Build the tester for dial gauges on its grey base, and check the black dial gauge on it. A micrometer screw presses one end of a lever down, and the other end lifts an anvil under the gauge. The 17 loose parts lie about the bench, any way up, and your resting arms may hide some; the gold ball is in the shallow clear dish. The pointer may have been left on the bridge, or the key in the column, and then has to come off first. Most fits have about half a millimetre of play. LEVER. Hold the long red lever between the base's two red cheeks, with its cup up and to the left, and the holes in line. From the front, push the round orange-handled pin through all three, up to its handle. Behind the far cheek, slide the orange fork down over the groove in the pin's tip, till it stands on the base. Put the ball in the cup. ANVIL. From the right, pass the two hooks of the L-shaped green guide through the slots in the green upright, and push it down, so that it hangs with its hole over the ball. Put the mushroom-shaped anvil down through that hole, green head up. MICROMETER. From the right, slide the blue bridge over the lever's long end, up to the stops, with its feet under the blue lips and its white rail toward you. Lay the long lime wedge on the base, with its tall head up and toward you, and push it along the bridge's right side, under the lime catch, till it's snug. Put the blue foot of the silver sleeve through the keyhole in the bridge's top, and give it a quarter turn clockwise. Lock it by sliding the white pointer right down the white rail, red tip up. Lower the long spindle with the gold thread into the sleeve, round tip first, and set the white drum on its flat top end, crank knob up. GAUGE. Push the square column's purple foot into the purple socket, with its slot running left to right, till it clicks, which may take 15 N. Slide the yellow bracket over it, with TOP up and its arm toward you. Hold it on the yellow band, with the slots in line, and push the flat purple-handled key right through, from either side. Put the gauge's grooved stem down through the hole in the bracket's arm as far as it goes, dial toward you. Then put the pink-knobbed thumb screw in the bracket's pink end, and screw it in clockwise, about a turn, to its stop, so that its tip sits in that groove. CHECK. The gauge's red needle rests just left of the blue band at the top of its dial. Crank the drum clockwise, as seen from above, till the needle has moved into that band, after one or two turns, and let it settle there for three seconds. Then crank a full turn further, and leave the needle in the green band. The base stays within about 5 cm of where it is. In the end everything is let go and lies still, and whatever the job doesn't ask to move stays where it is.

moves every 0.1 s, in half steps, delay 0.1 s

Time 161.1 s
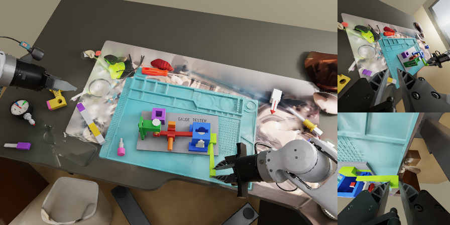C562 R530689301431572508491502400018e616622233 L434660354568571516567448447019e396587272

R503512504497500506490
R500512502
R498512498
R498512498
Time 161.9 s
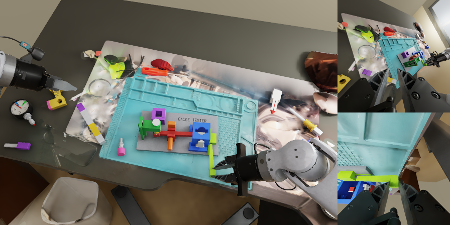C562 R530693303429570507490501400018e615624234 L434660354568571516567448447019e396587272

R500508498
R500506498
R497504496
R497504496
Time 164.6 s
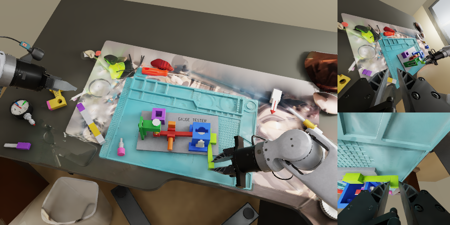C562 R530694309429570506491499400018e612625240 L434660354568571516567448447019e396587272

R499502510
R499502508
R501502510
R502502512
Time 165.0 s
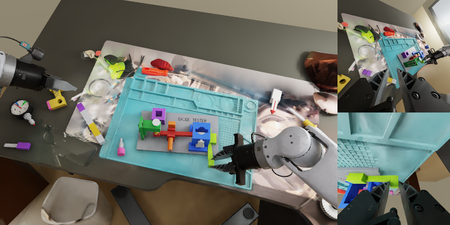C562 R530694311429570506491499400018e612626241 L434660354568571516567448447019e396587272

R501502508
R499502508
R499500510
R500500512
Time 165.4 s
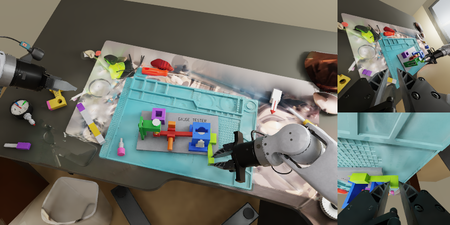C562 R530694313429570506491499400018e611626242 L434660354568571516567448447019e396587272

R499502508
R499502508
R499502510
R500500512
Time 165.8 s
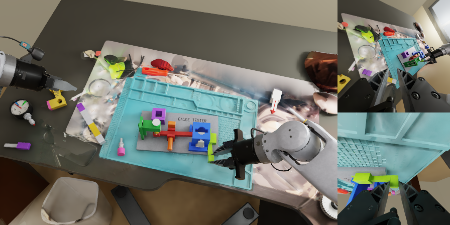C562 R530694314429570506491499400018e610627243 L434660354568571516567448447019e396587272

R499500508
R499502508
R499502510
R499500510
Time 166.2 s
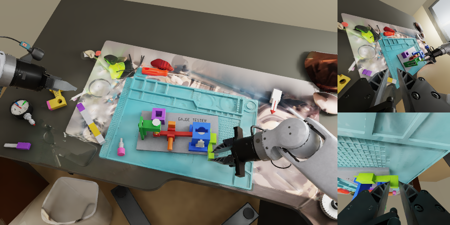C562 R531694316429570506491499400018e610627245 L434660354568571516567448447019e396587272

R500500500
R500500500
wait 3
R500500498
R499500496498498498490
R499500496
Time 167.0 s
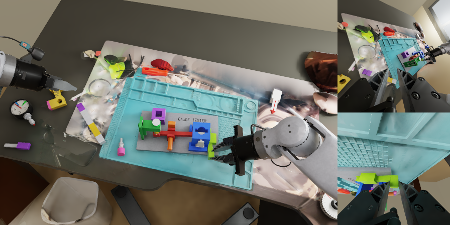C562 R531694316429570505492499400018e609627245 L434660354568571516567448447019e396587272

hold
hold
hold
R500502502
R499502506
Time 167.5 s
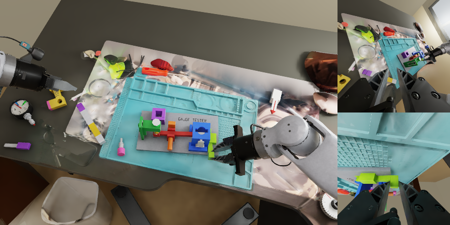C562 R531694316429571504492498400018e609627246 L434660354568571516567448447019e396587272

R499502510
R500500500
R500500500
hold
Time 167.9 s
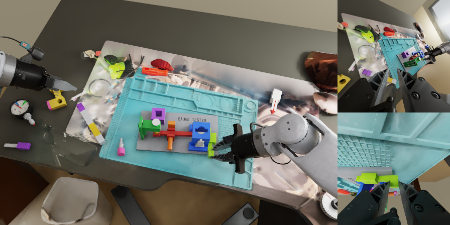C562 R531694317429571504492498400018e609627246 L434660354568571516567448447019e396587272

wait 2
R500500498
R499502496500498502490
R499502496
R499500496
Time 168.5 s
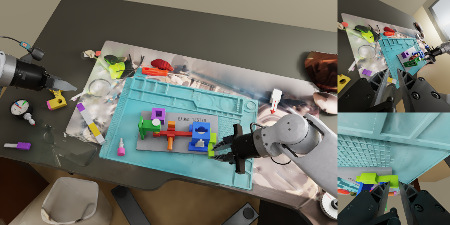C562 R531694317429570504493499400018e609627246 L434660354568571516567448447019e396587272

R497500496
R497500496
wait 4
R498500502
R499500506
R499500508
R500500500
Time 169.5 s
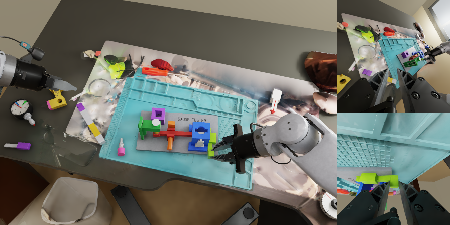C562 R531694317429570503493498400018e609627247 L434660354568571516567448447019e396587272

R500500500
hold
hold
hold
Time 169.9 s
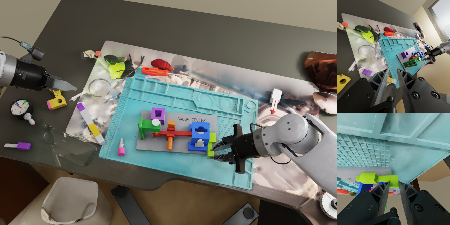C562 R530694317429570504493498400018e609627246 L434660354568571516567448447019e396587272

R502500500
R502500498
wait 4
R501500504
R501500508
R502500512
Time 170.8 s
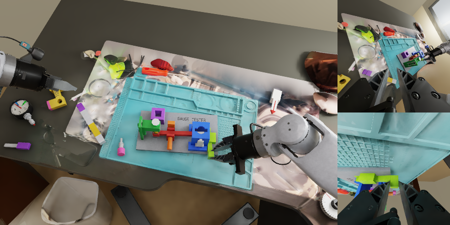C562 R531694317429570504493498400018e609627247 L434660354568571516567448447019e396587272

R502500514
R502500514
R500500500
R500500500
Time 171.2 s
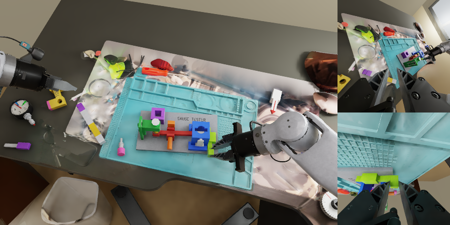C562 R531694319429570504493498400018e608627247 L434660354568571516567448447019e396587272

hold
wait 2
R500502500
R500502498500498500490
hold
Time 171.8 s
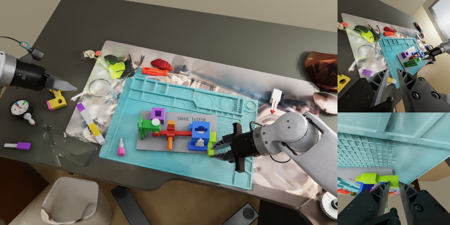C562 R531694318429570504493498400018e608627247 L434660354568571516567448447019e396587272

hold
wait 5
R500502502
R501502506
R499502508
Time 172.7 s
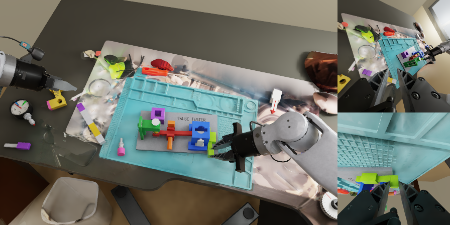C562 R531694319428570503494498400018e608627248 L434660354568571516567448447019e396587272

R499502510
R501502510
R501502510
R500500500
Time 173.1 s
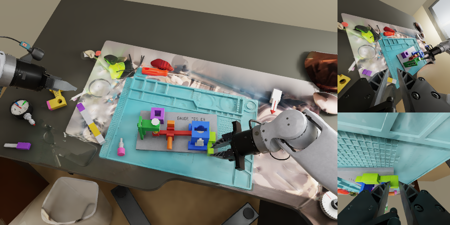C562 R530694319428570502495497400018e607627249 L434660354568571516567448447019e396587272

R500500500500500500490
hold
hold
hold
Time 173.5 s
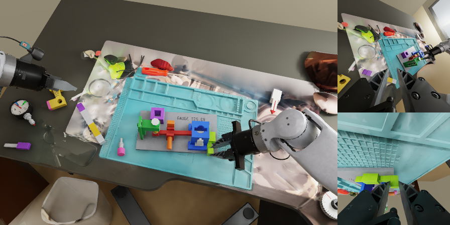C562 R530694319428570502495498400018e607627249 L434660354568571516567448447019e396587272

hold
R500500500500500500514
R500500500500500500512
R500500500500500500510
R503500504
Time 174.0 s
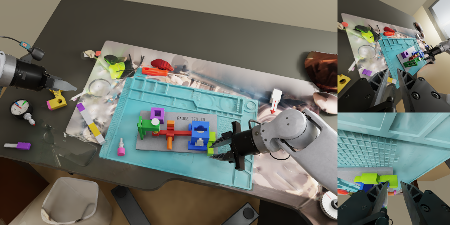C562 R530694319428570501495497400028e607627249 L434660354568571516567448447019e396587272

R503500504
R503500504
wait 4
R516484500
R532470500
R552444497
R562430496
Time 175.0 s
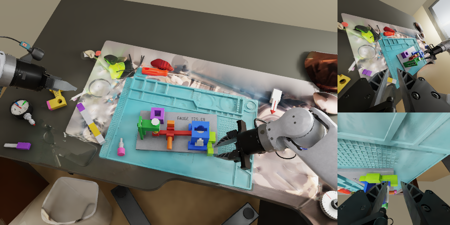C562 R536690319429570501495497400029e610624247 L434660354568571516567448447019e396587272

R576420492
R579418487
R581416487
R581416487
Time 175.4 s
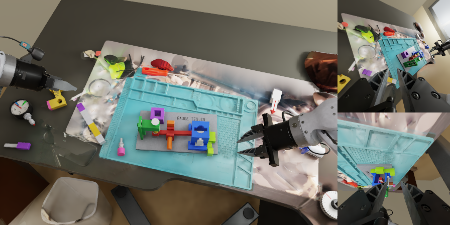C562 R551675316428570501495497400029e617616241 L434660354568571516567448447019e396587272

R581416487
R581416485
R581416485
R581416487
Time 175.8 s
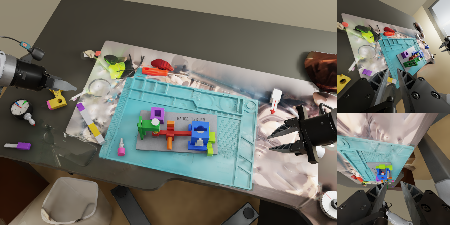C562 R567659313428570501495497400029e621608235 L434660354568571516567448447019e396587272

R550448495
R516478500
R495494497
R495494497
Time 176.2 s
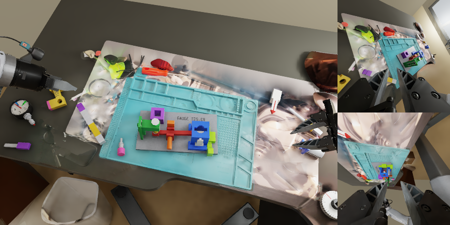C562 R574653312429570502494497400029e623604232 L434660354568571516567448447019e396587272

R495494497
R496496499
R496496499
R496498501
R498498500
